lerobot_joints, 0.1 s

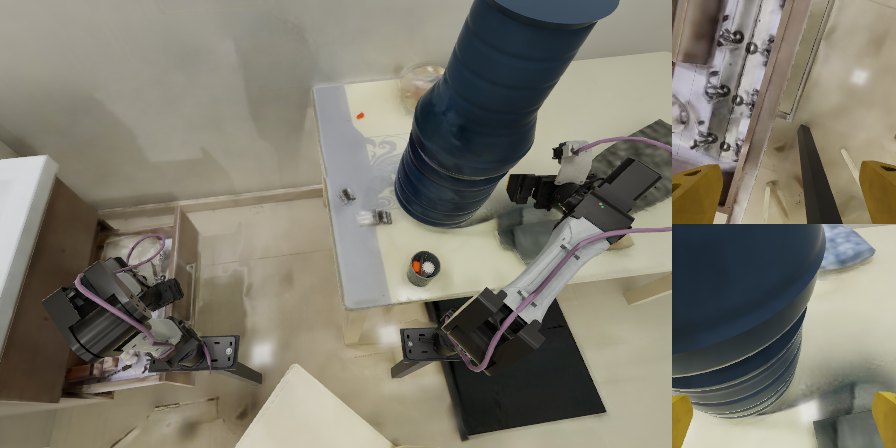R joints -51 69 75 -51 -41 -32, 276 -478 695, 85 -1 -53, -1 -100 0, 94. L joints 44 82 18 -12 4 17, 154 444 338, 23 13 -97, 44 -90 -1, 71. Camera -139 -33 1286, 48 -2 -88, -4 -100 0
{"right_j1.pos": -50.6, "right_j2.pos": 69.0, "right_j3.pos": 75.4, "right_j4.pos": -50.7, "right_j5.pos": -40.7, "right_j6.pos": -32.4, "right_grip.pos": 100, "left_j1.pos": 44.1, "left_j2.pos": 81.7, "left_j3.pos": 17.9, "left_j4.pos": -11.5, "left_j5.pos": 4.1, "left_j6.pos": 17.1, "left_grip.pos": 75}

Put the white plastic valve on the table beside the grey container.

{"right_j1.pos": -50.6, "right_j2.pos": 69.0, "right_j3.pos": 75.4, "right_j4.pos": -50.7, "right_j5.pos": -40.7, "right_j6.pos": -32.4, "right_grip.pos": 100, "left_j1.pos": 51.3, "left_j2.pos": 87.7, "left_j3.pos": 20.5, "left_j4.pos": -7.3, "left_j5.pos": 5.1, "left_j6.pos": 20.4, "left_grip.pos": 74}
